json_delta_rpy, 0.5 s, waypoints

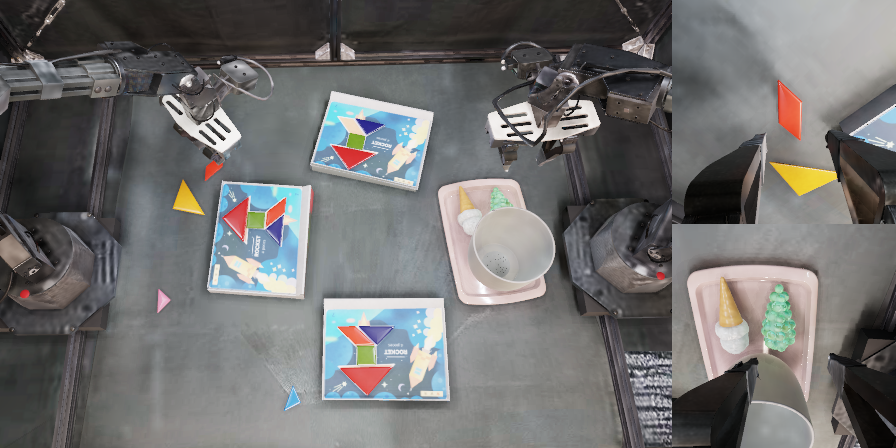R 127 -281 143, -2 -2 -100, 9 -100 2, 45. L 204 224 57, 1 -2 -100, -70 -72 1, 41. Camera -279 25 918, 37 -1 -93, -3 -100 0

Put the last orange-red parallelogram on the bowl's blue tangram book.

{"right": {"position": {"x": 0.0, "y": 0.0, "z": -0.2}, "rotation": {"roll": -0.1, "pitch": 0.1, "yaw": 0.0}}, "left": {"position": {"x": -2.8, "y": 4.7, "z": -29.7}, "rotation": {"roll": 1.7, "pitch": 1.1, "yaw": -0.3}, "grip": 0.67}}
